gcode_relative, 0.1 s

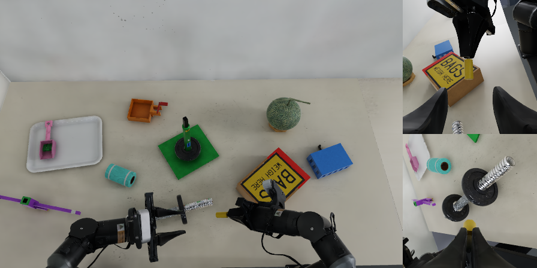R 160 -98 205, 26 72 -64, -33 -55 -76, 5. L 135 47 236, 16 -95 -28, -96 -8 -29, 43. Camera -2 -7 1046, 43 -1 -90, -2 -100 0

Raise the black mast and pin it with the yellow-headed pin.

T1 G91 G1 X-1.6 Y5.7 Z2.9 A0.9 B0.1 C0.2 S0.0
T2 G91 G1 X0.0 Y0.0 Z0.0 A0.0 B0.0 C0.0 S42.3
